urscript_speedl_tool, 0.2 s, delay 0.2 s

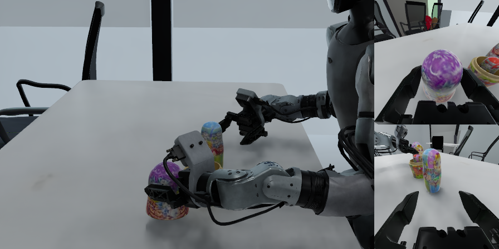R 98 401 1074, -67 22 -71, -73 2 69, 81. L -37 375 772, -66 27 71, 73 0 68, 67. Camera 460, 0 32 95, 100 0 0

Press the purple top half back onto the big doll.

speedl(in_tool([0.000, 0.000, 0.000, 0.00, 0.00, 0.00]), a=5) # right
rq_move(0) # right
speedl(in_tool([0.068, 0.193, 0.040, -0.76, 0.01, 0.21]), a=5) # left
rq_move(170) # left
